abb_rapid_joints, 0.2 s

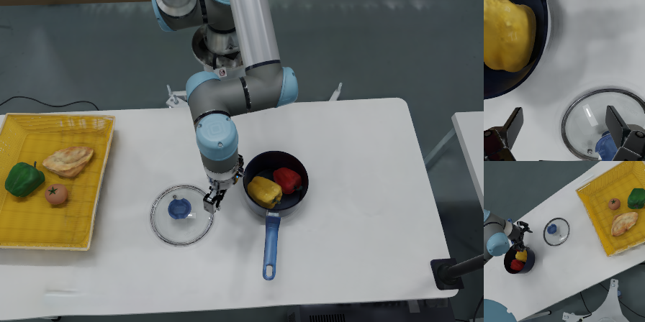R joints 132 -113 -98 -60 90 -47, 537 302 102, 0 0 -100, 100 -2 -1, 88. Camera 827 512 1011, -39 -21 -90, -47 88 -1
MoveAbsJ [131.8,-113.2,-97.6,-59.6,89.8,-47.4], vmax, fine, tool0;
g_MoveTo 87.8;

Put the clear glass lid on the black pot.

MoveAbsJ [121.9,-116.5,-93.0,-61.0,89.6,-57.3], vmax, fine, tool0;
g_MoveTo 87.7;
